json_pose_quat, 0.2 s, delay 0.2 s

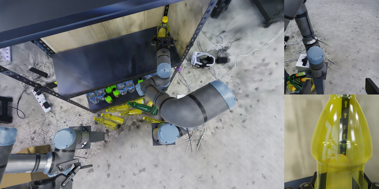R 614 -305 868, 96 -7 -27, -7 -100 0, 66. L -137 18 1137, 4 -77 -64, -99 -10 6, 87. Camera 3 -151 1677, 26 -1 -97, -4 -100 0
{"right": {"position": [0.614, -0.305, 0.868], "rotation": [0.024, 0.796, -0.028, 0.604], "gripper": 0.066}, "left": {"position": [-0.137, 0.018, 1.137], "rotation": [0.305, 0.678, -0.598, 0.298], "gripper": 0.087}}

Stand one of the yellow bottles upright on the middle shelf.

{"right": {"position": [0.640, -0.309, 0.867], "rotation": [0.023, 0.792, -0.031, 0.610], "gripper": 0.027}, "left": {"rotation": [0.306, 0.678, -0.598, 0.299]}}
